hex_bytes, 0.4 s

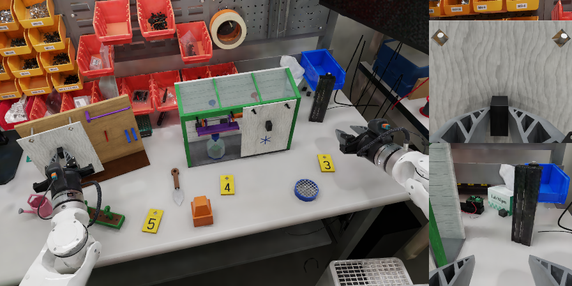R 363 621 618, -27 33 91, 96 0 28, 46. L -449 611 544, -41 -1 91, 91 -1 41, 14. Camera 774, -3 73 69, 100 3 0

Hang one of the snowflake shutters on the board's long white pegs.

8008008008008008007687FB80A89F800800800FFF
